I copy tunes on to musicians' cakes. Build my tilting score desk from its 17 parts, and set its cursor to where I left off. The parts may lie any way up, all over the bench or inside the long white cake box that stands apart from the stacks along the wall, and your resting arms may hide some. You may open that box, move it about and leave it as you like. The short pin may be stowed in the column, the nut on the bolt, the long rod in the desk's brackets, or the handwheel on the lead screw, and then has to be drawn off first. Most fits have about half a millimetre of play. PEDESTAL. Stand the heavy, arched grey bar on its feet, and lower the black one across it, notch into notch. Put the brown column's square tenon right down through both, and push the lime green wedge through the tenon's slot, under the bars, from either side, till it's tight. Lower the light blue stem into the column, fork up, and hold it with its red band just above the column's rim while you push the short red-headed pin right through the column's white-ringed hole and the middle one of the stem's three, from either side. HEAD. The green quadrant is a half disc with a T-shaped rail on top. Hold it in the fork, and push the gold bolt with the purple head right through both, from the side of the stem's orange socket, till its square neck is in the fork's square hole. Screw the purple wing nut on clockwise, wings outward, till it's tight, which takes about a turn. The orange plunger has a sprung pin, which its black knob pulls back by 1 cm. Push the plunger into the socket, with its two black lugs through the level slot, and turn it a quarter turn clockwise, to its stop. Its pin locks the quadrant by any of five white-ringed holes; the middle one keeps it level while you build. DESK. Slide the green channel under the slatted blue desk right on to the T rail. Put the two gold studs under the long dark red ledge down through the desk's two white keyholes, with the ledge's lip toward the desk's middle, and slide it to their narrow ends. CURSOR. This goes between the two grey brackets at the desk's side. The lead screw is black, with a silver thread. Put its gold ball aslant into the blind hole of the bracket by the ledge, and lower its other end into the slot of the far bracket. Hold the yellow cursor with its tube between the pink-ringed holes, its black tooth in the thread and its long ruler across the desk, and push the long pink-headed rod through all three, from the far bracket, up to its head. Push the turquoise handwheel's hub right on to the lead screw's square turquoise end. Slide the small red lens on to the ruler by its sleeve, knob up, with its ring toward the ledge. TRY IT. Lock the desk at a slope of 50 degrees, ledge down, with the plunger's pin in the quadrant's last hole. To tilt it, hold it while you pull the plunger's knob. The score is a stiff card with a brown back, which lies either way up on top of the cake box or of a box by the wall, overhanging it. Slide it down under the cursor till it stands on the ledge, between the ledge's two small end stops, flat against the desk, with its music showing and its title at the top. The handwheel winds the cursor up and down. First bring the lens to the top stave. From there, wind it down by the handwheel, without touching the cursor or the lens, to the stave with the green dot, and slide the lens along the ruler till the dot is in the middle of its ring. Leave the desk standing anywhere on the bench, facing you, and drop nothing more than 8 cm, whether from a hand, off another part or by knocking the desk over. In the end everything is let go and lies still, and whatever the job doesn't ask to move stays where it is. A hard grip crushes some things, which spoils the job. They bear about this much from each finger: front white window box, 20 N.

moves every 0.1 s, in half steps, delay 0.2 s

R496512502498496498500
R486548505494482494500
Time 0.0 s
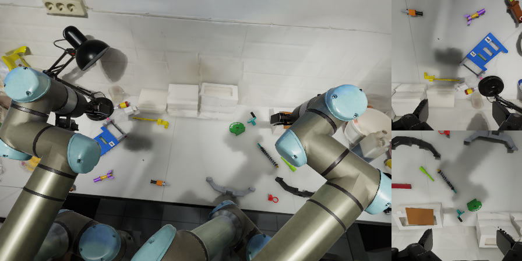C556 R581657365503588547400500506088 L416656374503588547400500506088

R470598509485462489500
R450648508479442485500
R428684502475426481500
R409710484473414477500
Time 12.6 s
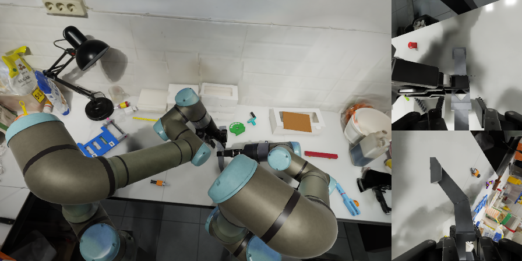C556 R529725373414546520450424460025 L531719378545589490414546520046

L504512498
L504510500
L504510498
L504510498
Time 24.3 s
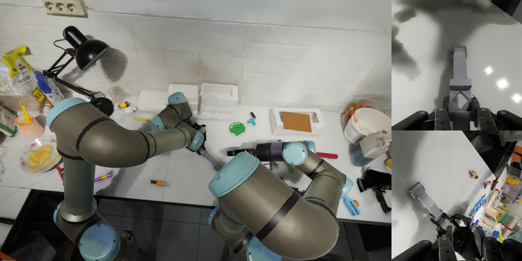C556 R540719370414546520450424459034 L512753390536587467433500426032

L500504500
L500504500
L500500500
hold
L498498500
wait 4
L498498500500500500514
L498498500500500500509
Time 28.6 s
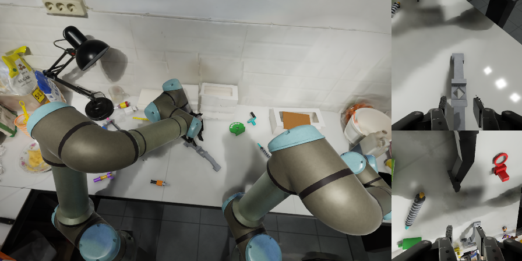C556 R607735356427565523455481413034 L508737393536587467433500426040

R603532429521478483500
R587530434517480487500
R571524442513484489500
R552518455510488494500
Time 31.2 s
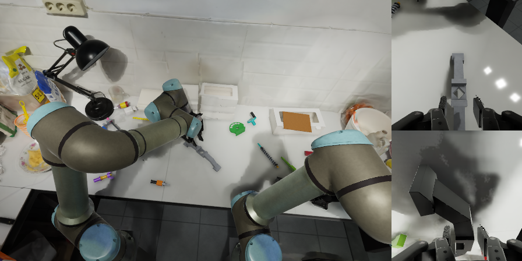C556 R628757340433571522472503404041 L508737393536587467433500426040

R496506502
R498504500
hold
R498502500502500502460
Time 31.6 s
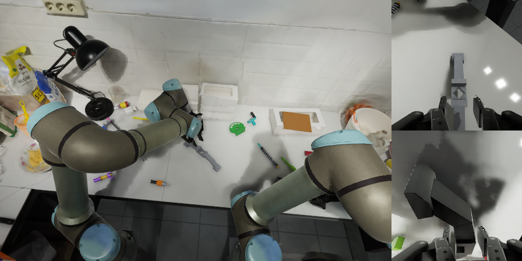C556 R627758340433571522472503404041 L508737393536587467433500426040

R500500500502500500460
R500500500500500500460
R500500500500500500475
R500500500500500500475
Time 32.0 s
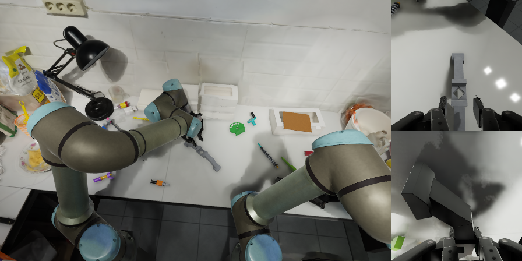C556 R627759340433570523472504404025 L508737393536587467433500426040

R500500500500500500475
hold
hold
hold
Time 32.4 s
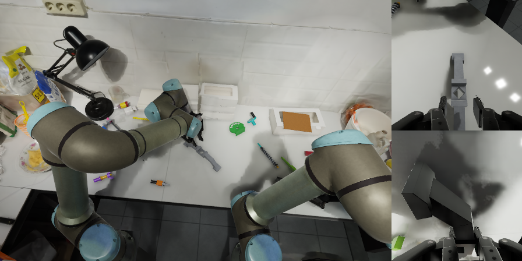C556 R627759340433570523472504404025 L508737393536587467433500426040

hold
R500492500
R500482500
R500460500
R500446502
R502436502
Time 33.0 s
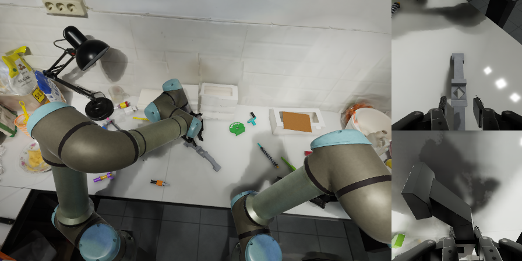C556 R626756340433570522472503404025 L508737393536587467433500426040

R500436502
R502458500
R500482500
hold
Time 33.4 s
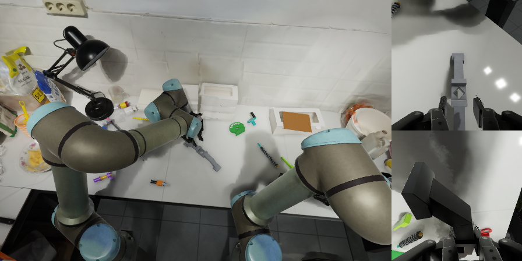C556 R627745340433571522472503404025 L508737393536587467433500426040

hold
R498498502
R492498508498502502490
R483496517494506504490
R471494527490510506490
R460490536488514509490
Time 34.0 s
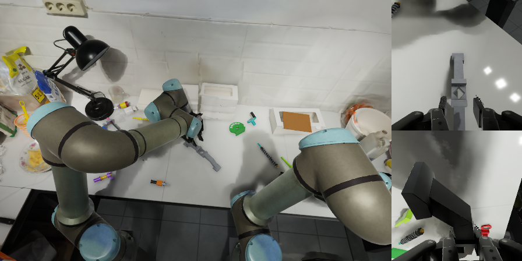C556 R626745341432570522470502405025 L508737393536587467433500426040

R452488542486518509490
R442486547483520511490
R436486549479522513490
R427484554477522515490
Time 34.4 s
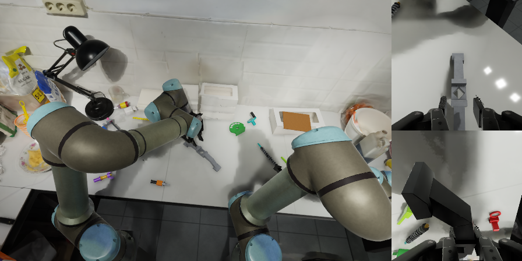C556 R617743348431568523461492408025 L508737393536587467433500426040

R421484554475524515490
R413482554473526517490
R406480553471528517490
R402480551471528519490
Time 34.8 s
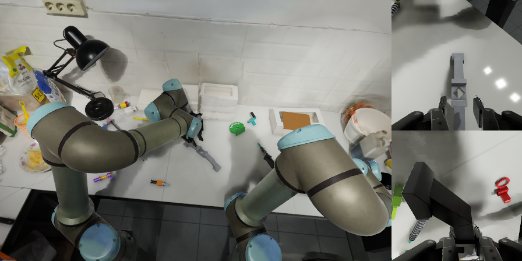C556 R603740358428565523449473418025 L508737393536587467433500426040

R398478547469528520490
R396480543467528522490
R392478539465526522490
R392478533463526522490
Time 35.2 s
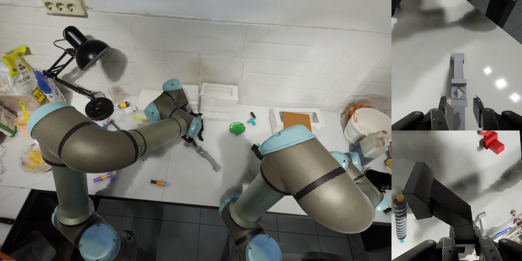C556 R585736367424560524441451436025 L508737393536587467433500426040

R391478527463526522490
R393478521463524522490
R397480517465522522490
R403480513465520520490
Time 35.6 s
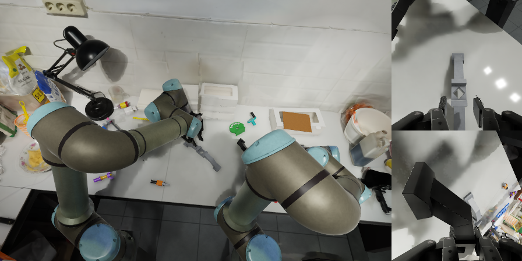C556 R565732372420555524440430460025 L508737393536587467433500426040

R406482509465520520490
R412482504467518518490
R420484502469516518490
R428484500473514515490
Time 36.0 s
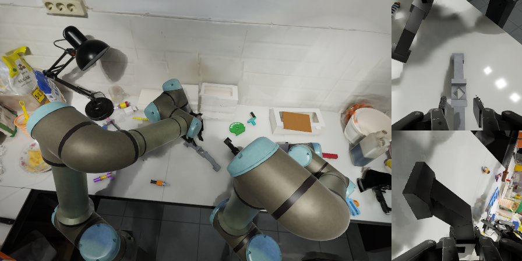C556 R548729374416550522447417485025 L508737393536587467433500426040

R436486497475512513490
R446488495479510511490
R458492496482506509490
R470494497488504507490
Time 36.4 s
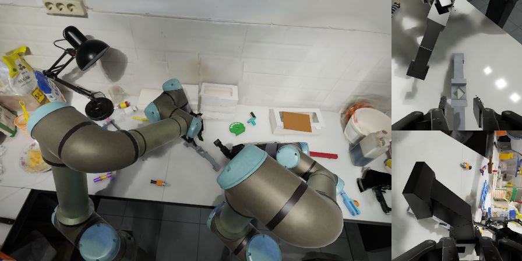C556 R536726373414546521454411504025 L508737393536587467433500426040

R480496499492502504490
R490498498
R496498500
hold
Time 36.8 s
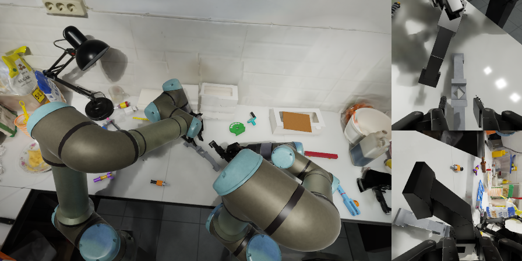C556 R532725373413544520457410510025 L508737393536587467433500426040

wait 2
L519470489514508495500
L562402461539524488500
L595340431565536479500
L585348432559532479500
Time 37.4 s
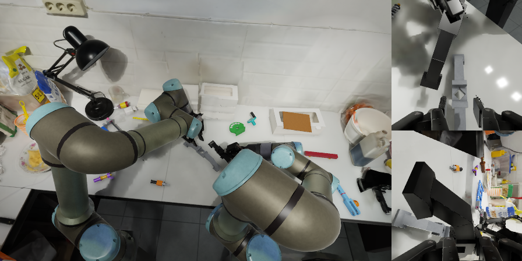C556 R532725373413544520457410510025 L512731391537589473429508430040

L540418462531516486500
L509478490508506496500
hold
hold
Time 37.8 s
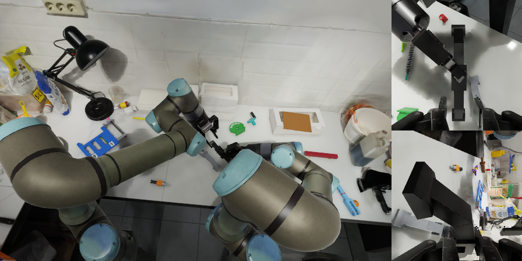C556 R532725373413544520457410510025 L522712383543590490422532446040

hold
hold
L508508494500500500506
L515514487500500500506
L521520483498498502505
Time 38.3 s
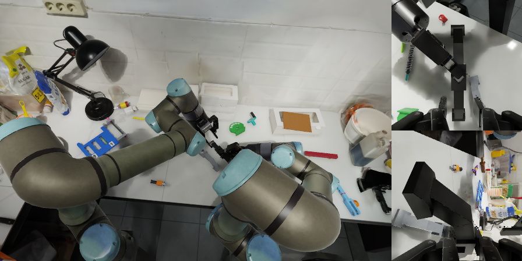C556 R532725373413544520457410510025 L522713383543590490422532446040

L515514487
L515514487
L513512487
L515516487
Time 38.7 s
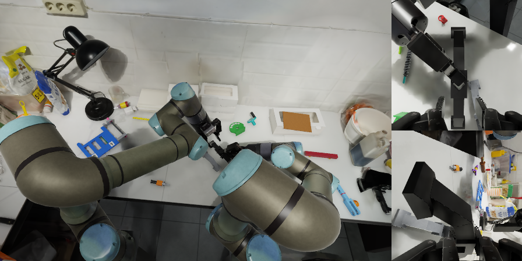C556 R532725373413544520457410510025 L525715380543590490422531445046

L513512489
L511512489
L508508494
L506510496
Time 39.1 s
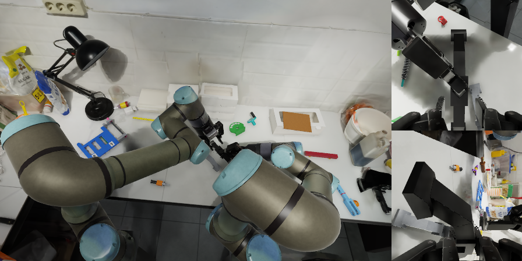C556 R532725373413544520457410510025 L528718378543590490422531445046

L506510498
L506512498
L506510500
L506510500
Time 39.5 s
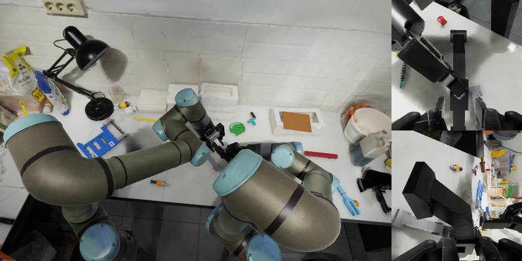C556 R532725373413544520457410510025 L529720377543590490422531445046

L506510500
L504508498
L504508498
L504506498
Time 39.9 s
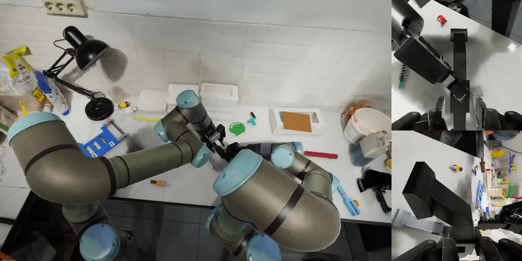C556 R532725373413544520457410510025 L530721377543590490422530445046

L504506500
L502506500
L502506500
L504506500
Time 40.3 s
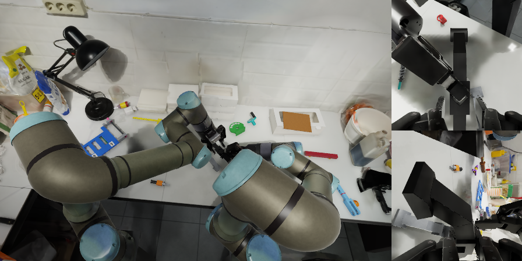C556 R532725373413544520457410510025 L530722377543590490422531445046

L504504500
L504506500
L502504498
L502506498
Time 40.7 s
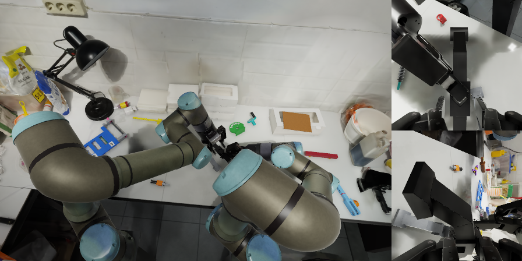C556 R532725373413544520457410510025 L531723377543590490422531445046

L502504498
L504504500
L504504500
L502504500
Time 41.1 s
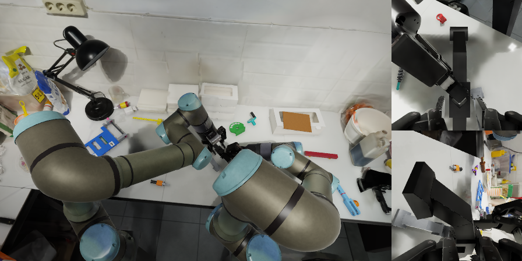C556 R532725373413544520457410510025 L531724377543590490422531445046

hold
L500500500500500500460
L502500500500500500460
L502500500500500500460
